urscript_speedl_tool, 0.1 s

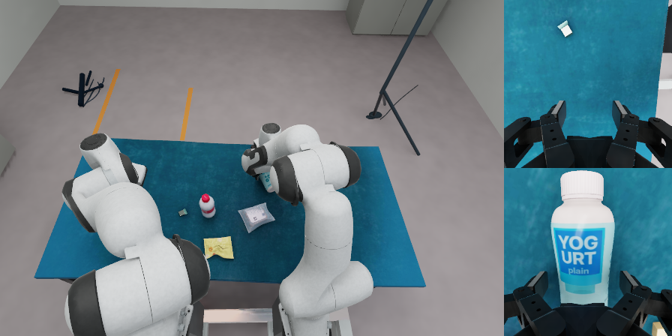R 95 1115 708, 1 100 0, 91 -1 42, 85. L -405 914 467, 0 100 -1, -4 -1 -100, 55. Camera 1154, 2 83 56, 100 -3 0

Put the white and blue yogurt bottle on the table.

speedl(in_tool([0.003, -0.004, -0.002, 0.00, 0.00, 0.00]), a=5) # right
rq_move(0) # right
speedl(in_tool([0.000, 0.000, 0.000, 0.00, 0.00, 0.00]), a=5) # left
rq_move(90) # left
